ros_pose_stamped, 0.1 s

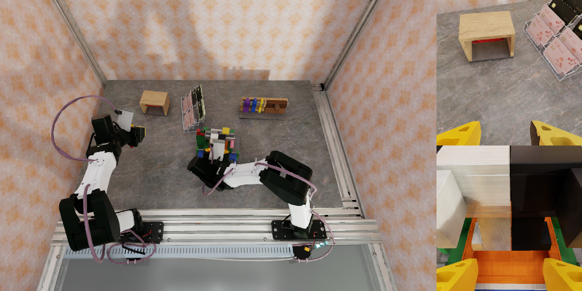R 303 1 79, 89 -9 -44, -11 -99 -1, 50. L 360 318 172, 79 -23 -57, -27 -96 1, 38. Camera -164 10 953, 49 -1 -87, -1 -100 1
right_pose: {position: {x: 0.3029, y: 0.0005, z: 0.0787}, orientation: {x: 0.847, y: -0.049, z: 0.528, w: 0.024}}
right_gripper: {position: 0.0503}
left_pose: {position: {x: 0.3603, y: 0.3179, z: 0.1716}, orientation: {x: 0.879, y: -0.119, z: 0.457, w: 0.069}}
left_gripper: {position: 0.0375}

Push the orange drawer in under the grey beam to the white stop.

right_pose: {position: {x: 0.3092, y: -0.0015, z: 0.0717}, orientation: {x: 0.849, y: -0.046, z: 0.525, w: 0.028}}
right_gripper: {position: 0.0504}
left_pose: {position: {x: 0.3603, y: 0.3179, z: 0.1715}, orientation: {x: 0.879, y: -0.120, z: 0.457, w: 0.069}}
left_gripper: {position: 0.0378}
